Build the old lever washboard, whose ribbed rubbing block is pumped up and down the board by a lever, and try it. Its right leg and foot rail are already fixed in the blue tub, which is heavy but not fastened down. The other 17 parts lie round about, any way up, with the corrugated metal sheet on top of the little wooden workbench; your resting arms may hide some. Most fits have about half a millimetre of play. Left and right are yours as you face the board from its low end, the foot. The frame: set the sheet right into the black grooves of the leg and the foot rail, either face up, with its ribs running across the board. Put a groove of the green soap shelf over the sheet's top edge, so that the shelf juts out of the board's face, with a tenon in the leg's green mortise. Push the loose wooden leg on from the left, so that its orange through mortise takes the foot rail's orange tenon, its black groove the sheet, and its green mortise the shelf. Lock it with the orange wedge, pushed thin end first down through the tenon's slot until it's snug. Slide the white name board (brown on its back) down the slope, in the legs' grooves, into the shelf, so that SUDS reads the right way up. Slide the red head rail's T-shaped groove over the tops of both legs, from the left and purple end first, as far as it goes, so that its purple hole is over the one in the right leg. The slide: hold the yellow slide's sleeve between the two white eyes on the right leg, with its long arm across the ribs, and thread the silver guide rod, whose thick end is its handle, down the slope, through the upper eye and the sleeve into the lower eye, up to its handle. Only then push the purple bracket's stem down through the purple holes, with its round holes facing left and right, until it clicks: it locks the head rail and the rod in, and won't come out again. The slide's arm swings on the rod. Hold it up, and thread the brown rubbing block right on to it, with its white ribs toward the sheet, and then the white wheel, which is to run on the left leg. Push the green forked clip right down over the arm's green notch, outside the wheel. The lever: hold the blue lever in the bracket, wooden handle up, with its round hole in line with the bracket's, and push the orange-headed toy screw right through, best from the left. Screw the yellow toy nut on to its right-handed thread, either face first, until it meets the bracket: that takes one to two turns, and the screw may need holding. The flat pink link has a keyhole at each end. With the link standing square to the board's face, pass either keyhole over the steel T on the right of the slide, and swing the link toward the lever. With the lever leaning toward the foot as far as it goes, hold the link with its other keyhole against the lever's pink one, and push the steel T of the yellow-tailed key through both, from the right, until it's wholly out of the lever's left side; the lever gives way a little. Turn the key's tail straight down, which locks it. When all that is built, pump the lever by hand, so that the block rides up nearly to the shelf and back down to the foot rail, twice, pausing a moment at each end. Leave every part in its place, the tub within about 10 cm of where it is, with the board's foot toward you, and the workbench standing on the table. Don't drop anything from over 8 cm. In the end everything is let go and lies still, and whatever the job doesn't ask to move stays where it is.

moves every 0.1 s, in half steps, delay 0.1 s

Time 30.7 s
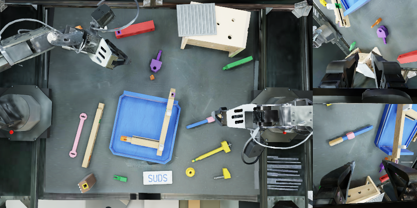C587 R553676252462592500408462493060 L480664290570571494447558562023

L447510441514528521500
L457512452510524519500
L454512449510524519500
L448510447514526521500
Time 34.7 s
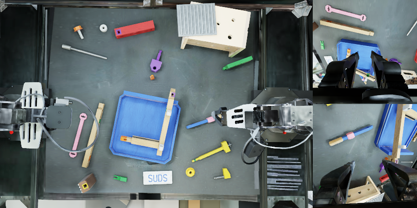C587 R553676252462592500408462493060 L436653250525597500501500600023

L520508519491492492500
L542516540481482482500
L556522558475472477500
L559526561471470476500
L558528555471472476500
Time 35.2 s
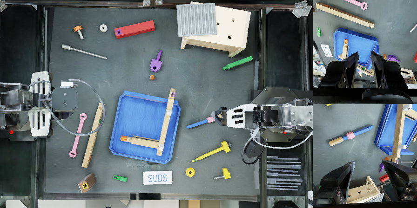C587 R553676252462592500408462493060 L445656257537592491490514599023

L558528555469472475500
L557528554469472475500
L558526555470472473500
L558524555470472473500
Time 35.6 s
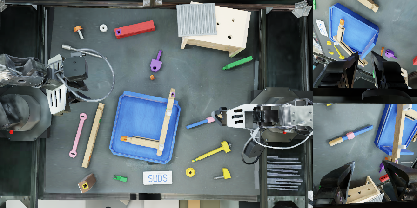C587 R553676252462592500408462493060 L456660267553583483478533592023

L558524555470472473500
L558524555469472475500
L558522555469472475500
L557524554469472475500
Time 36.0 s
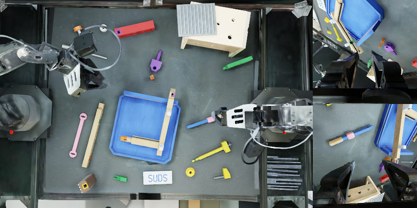C587 R553676252462592500408462493060 L467664276568570479471553580023

L555522556470472473500
L555522556469472472500
L557520557469470472500
L555520556469470472500
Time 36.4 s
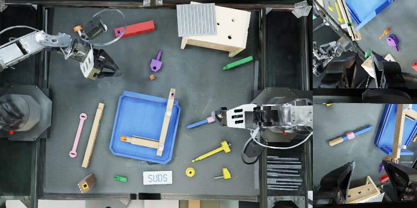C587 R553676252462592500408462493060 L478668285581554480469571564023

L555518556470470473500
L554514557469470472500
L556510561472472472500
L559506564473472470500
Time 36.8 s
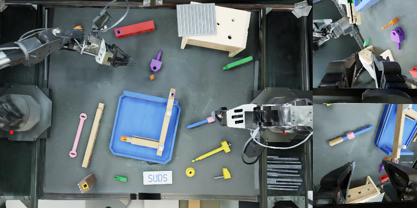C587 R553676252462592500408462493060 L488673294591539486470585544023

L559504564473472470500
L557504562471470469500
L560502559474472468500
L541492536485482477500
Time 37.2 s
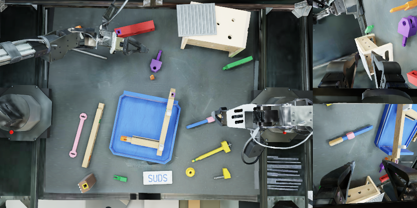C587 R553676252462592500408462493060 L498678306597523498478595522023

L537488530488486477500
L536486532488484477500
L536492535486484479500
L525484520494490485500
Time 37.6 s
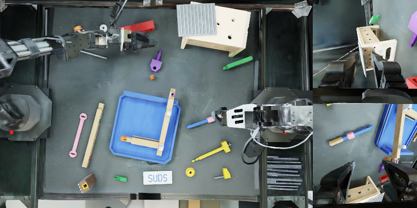C587 R553676252462592500408462493060 L505680311599514506485598510023

L520482519497492485500
L519482518499492486500
L519482518499492486500
L515480513499494489500
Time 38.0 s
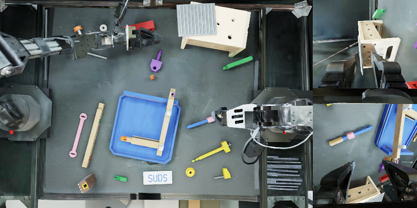C587 R553676252462592500408462493060 L508681315599510511490599504023

L514480511499494489500
L514478511499494489500
L514480509499496489500
L512478510499496489500
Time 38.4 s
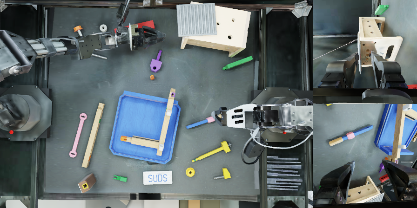C587 R553676252462592500408462493060 L510682317599507514493600500023

L508476506502496491500
L505474504504498493500
L503474500504500493500
L500474500505500494500
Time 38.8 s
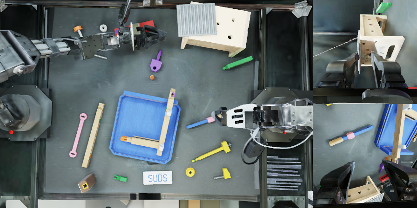C587 R553676252462592500408462493060 L511682318599506516494600499023

L500474500505500494500
L500472500505500494500
L500476500505500494500
L500478500
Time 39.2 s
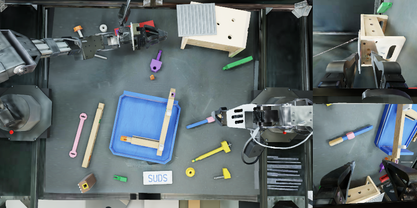C587 R553676252462592500408462493060 L511682318599504516496600499023

L500480500
L500488500
L498494499
hold
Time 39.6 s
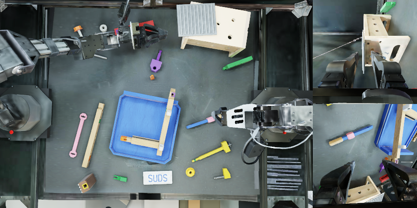C587 R553676252462592500408462493060 L512679318599502516498600501023

hold
hold
L498504499
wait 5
L519504502
L532502508500500503500
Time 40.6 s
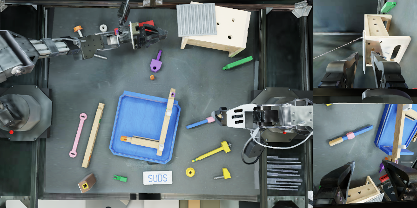C587 R553676252462592500408462493060 L512679318599502516498600501023

L539504509
L536510509
L525510507
L522510508
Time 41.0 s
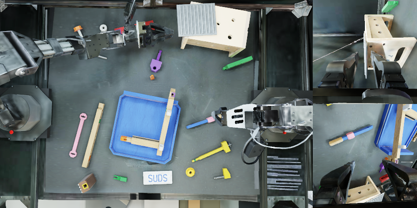C587 R553676252462592500408462493060 L517678318599503515497600502023

L521510509
L521510509
L521508509
L522510508
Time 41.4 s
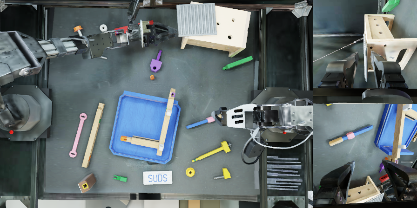C587 R553676252462592500408462493060 L520678319599503515497600502023

L521508509
L515510507
L509508505
L506508505
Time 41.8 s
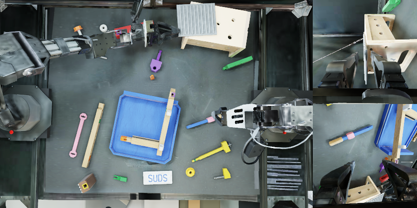C587 R553676252462592500408462493060 L522678319599503515497600502023

L505506507
L505508507
L505508504
L502508504
L502502504
